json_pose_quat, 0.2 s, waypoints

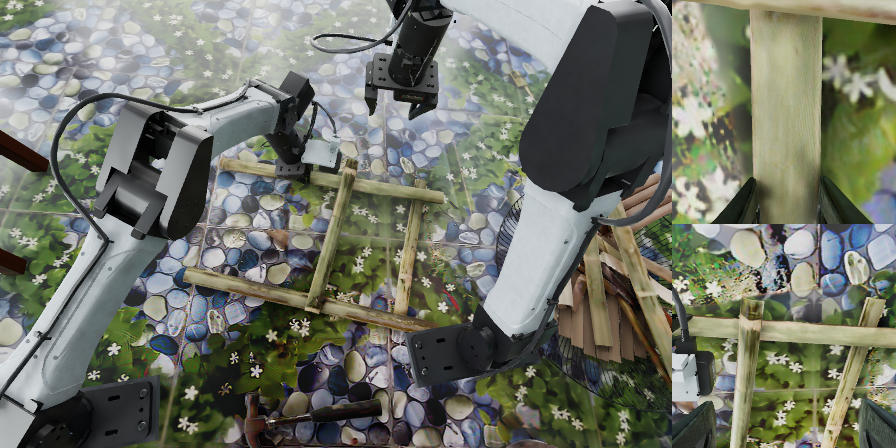R 411 -224 235, 5 -1 -100, -23 -97 0, 70. L 417 -81 27, -6 -36 -93, -96 29 -5, 30. Camera 27 -10 689, 36 -16 -92, -16 -98 11
{"right": {"position": [0.411, -0.224, 0.235], "rotation": [0.004, 0.993, -0.114, 0.026], "gripper": 0.070}, "left": {"position": [0.417, -0.081, 0.027], "rotation": [0.135, 0.581, -0.792, 0.129], "gripper": 0.030}}

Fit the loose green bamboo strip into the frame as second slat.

{"left": {"position": [0.415, -0.091, 0.024], "rotation": [0.130, 0.556, -0.811, 0.127], "gripper": 0.000}}
